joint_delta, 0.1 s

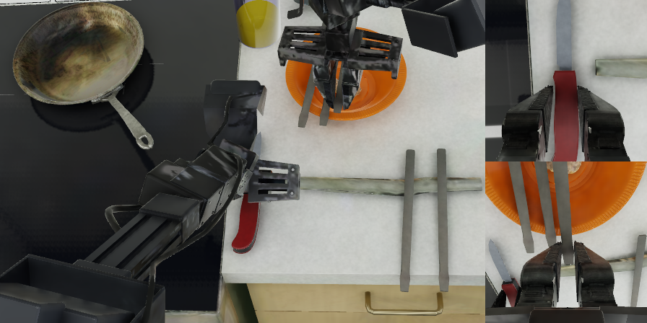R joints 3 51 -18 0 56 41, 513 -265 77, -1 0 -100, -64 -77 1, 12. L joints -44 65 -29 16 28 -23, 475 -112 18, 38 -22 -90, -50 -86 0, 23. Camera -12 0 854, 54 -12 -84, -40 -91 -13

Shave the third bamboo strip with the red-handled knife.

R500500500500500500488 L499502494500510496517
